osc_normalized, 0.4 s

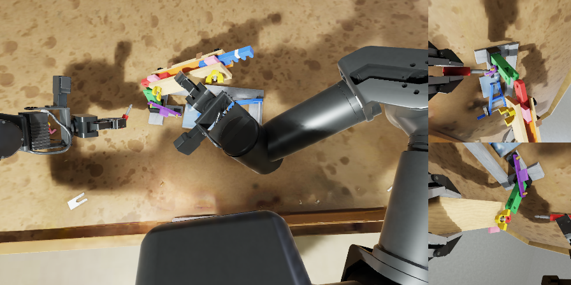R 513 29 252, 82 43 -38, 12 53 84, 56. L 462 244 151, 26 -71 -65, -44 -69 57, 16. Camera 146 -2 848, 30 -4 -95, -11 -99 0

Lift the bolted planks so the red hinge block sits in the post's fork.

[0.003, -0.001, -0.045, 0.000, 0.000, 0.000, 0.22, 0.000, 0.000, 0.000, 0.000, 0.000, 0.000, 1.00]
